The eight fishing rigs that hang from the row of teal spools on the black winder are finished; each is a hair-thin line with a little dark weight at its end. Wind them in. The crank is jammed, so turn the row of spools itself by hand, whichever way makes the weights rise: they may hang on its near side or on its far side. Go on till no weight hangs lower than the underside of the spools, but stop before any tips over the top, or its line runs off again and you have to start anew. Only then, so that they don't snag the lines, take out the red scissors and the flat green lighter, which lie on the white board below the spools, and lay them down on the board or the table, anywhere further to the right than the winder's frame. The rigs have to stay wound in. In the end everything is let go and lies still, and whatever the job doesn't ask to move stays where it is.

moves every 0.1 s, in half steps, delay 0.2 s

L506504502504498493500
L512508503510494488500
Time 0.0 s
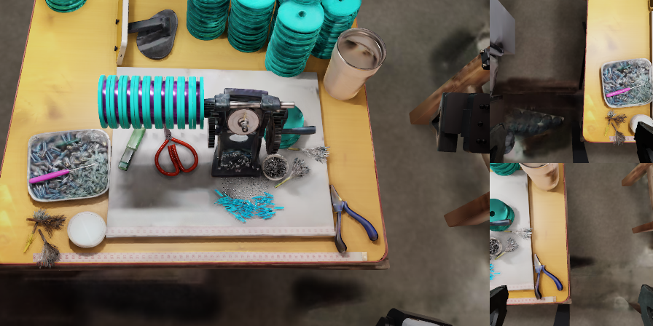C567 R586639323501589545600500498090 L406639320501590545600498503090

L525514507520490474500
L537510510529486464500
L543502516537484458500
L545498525540484453500
L548498530539486449500
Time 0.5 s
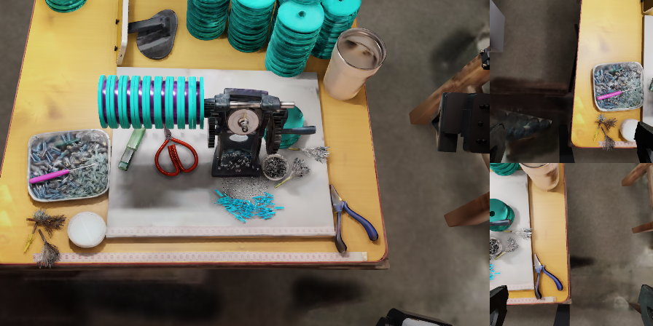C567 R586639323501589545600500498090 L410646319508586550599485509090

L547498532538488446500
L549494533538490446500
L550492531539492444500
L551488531537496444500
L551486531535500441500
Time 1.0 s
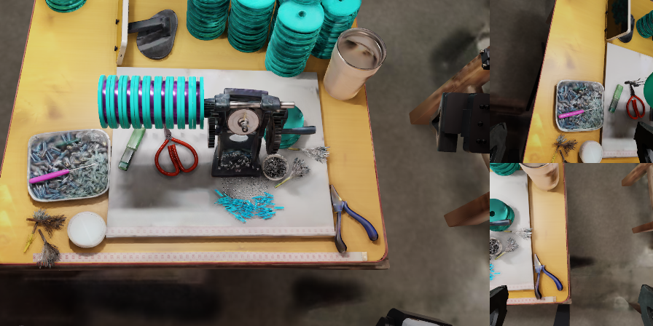C567 R586639323501589545600500498090 L418652321526572565589456514090

L551486531533504441500
L552486529533508441500
L555484526531512442500
L555480526530516444500
L556476524528520444500
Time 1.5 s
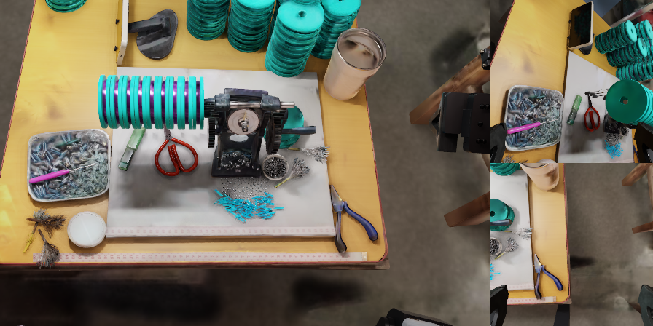C567 R586639323501589545600500498090 L427659324545551573567427509090

L558478523526524445500
L561484521522530446500
L564484518519534449500
L565482514518538451500
L563478512519542454500
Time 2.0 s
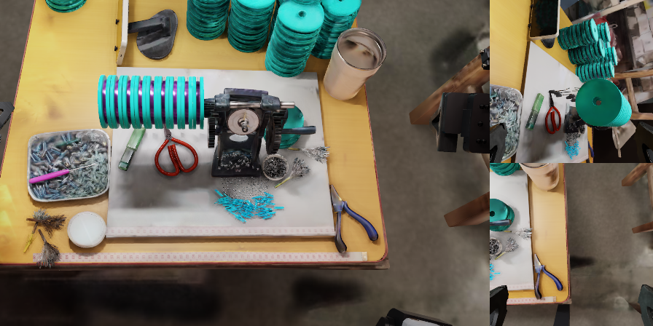C567 R586639323501589545600500498090 L436665328565529571539408502090

L564480510516546459500
L565480506515548463500
L563476503513550470500
L559472498509548476500
L544464498511540482500
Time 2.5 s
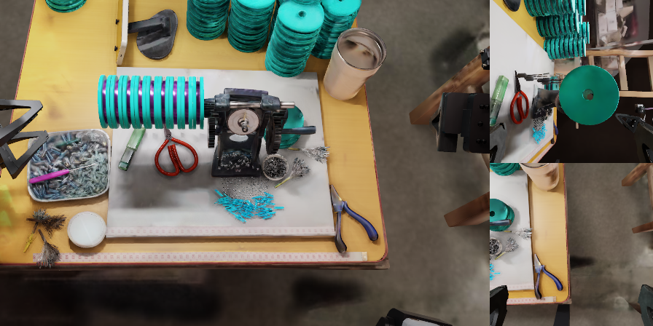C567 R586639323501589545600500498090 L447671332584510554511401501090

L535464500510536488500
L532472499505532491500
L530482498498530493500
L528488497495528495500
L522492496495522496500
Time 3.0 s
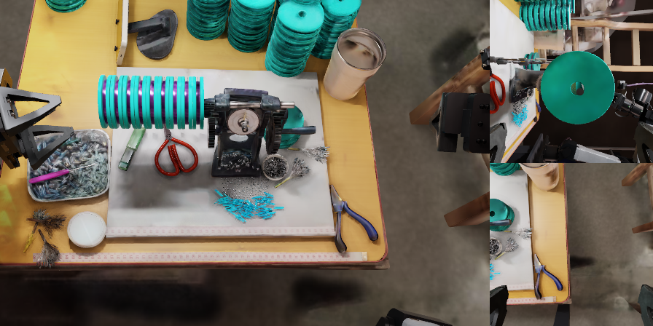C567 R586639323501589545600500498090 L454668333593501537501400500090

L520494495495522496500
L521498498493522496500
L521500500493522496500
L515498498497516497500
L510494494501512498500
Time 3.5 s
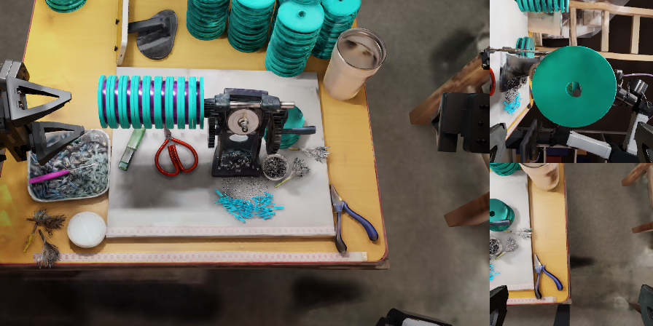C567 R586639323501589545600500498090 L457668334596500527498400506090

L506492493502508501500
L505494495504508501500
L505494497504506501500
L505492497506506500500
L505490497506506500500
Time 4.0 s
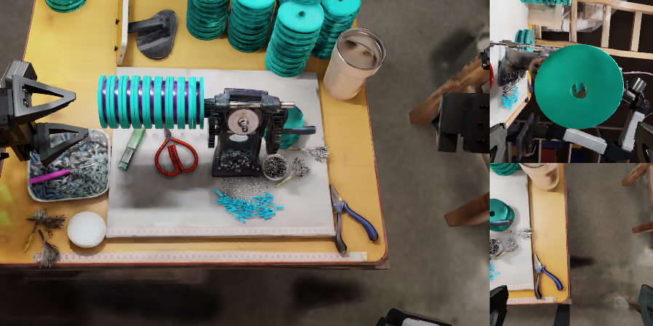C567 R586639323501589545600500498090 L458669334597500524498400509090

L505490497506506500500
L505494497504506501500
L505496497504506501500
L505496497504506501500
L505494497506506502500
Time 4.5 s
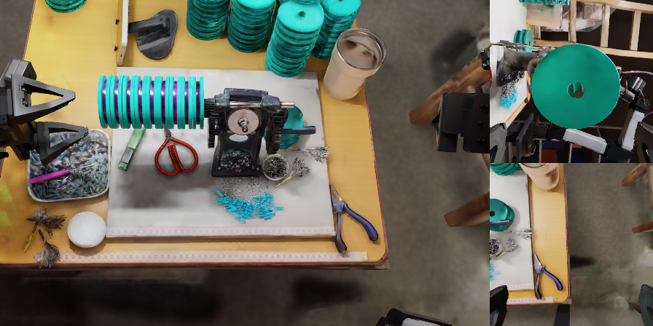C567 R586639323501589545600500498090 L458668334597500524498400508090

L505494497506506502500
L505492497506506502500
L505490497506506500500
L505490497506506500500
L505488497506506500500
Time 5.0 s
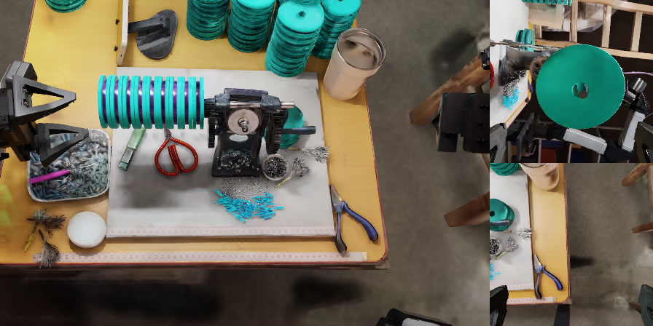C567 R586639323501589545600500498090 L458669334597500524498400509090

L505492497506506502500
L505494497506506502500
L505494497506506502500
L505490497506506500500
L505490497506506500500
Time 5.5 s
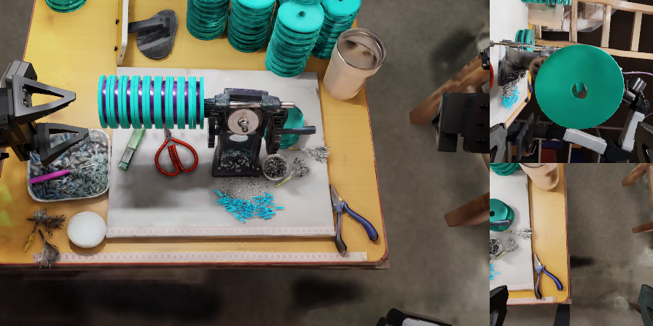C567 R586639323501589545600500498090 L458669334597500524498400509090

L505490497506506500500
L505492497506506502500
L505494497504506501500
L505494497504506501500
L505492497506506500500
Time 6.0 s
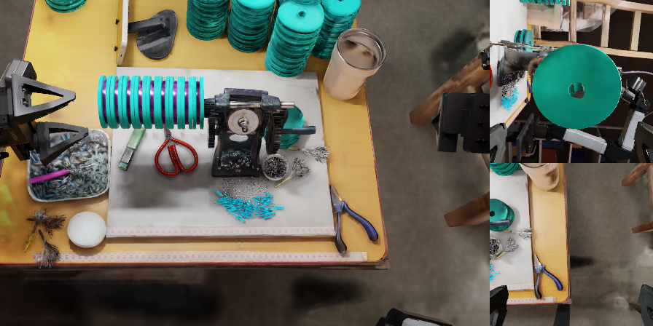C567 R586639323501589545600500498090 L458669334597500524498400509090

L505490497506506500500
L505490497506506500500
L505494497506506502500
L505496497504506501500
L505496497504506501500
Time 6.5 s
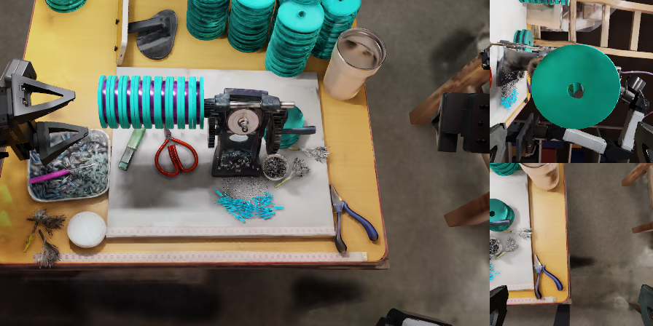C567 R586639323501589545600500498090 L458668334597500524498400508090

L505494497506506502500
L505494497506506502500
L505492497506506502500
L505490497506506500500
L505488497506506500500
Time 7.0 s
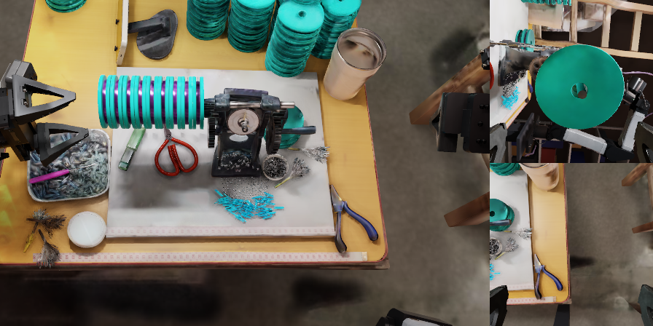C567 R586639323501589545600500498090 L458669334597500524498400509090

L505488497506506500500
L505492497506506502500
L505494497506506502500
L505494497506506502500
L505490495506506500500
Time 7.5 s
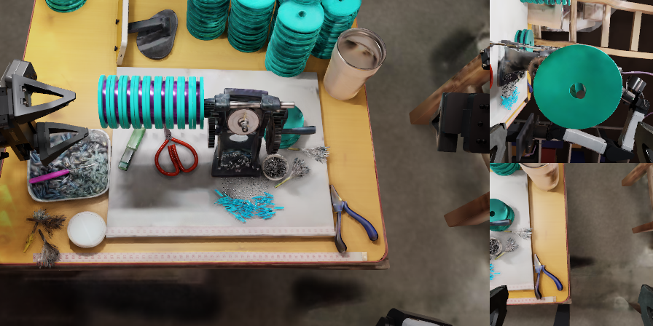C567 R586639323501589545600500498090 L458669334597500524498400509090

L505490497506506500500
L505488495506506500500
L505492497506506502500
L505494497504506501500
L505494495504506501500
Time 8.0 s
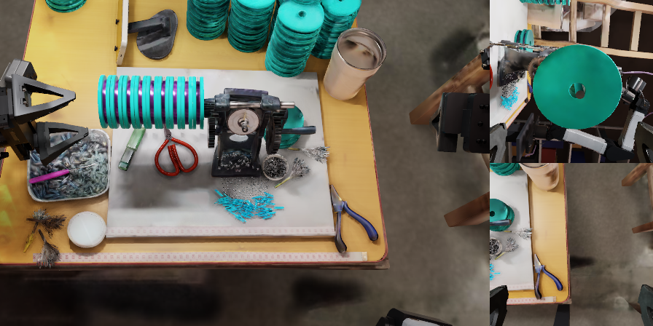C567 R586639323501589545600500498090 L458668334597500524498400508090

L505490495506506500500
L505490495506506500500
L505490497508506500500
L505494495506506502500
L505494495504506501500
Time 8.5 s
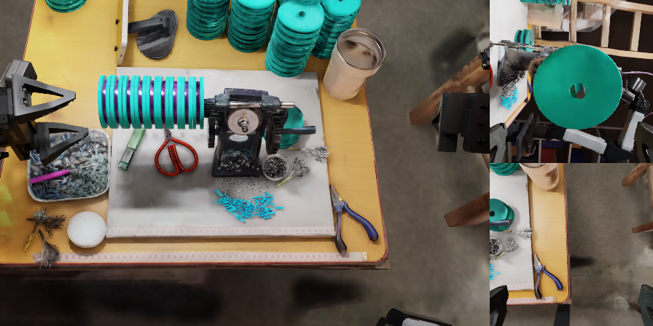C567 R586639323501589545600500498090 L458668334597500524498400508090

L505494495504506501500
L505492497506506502500
L505492495506506500500
L505490495506506500500
L505488497506506500500
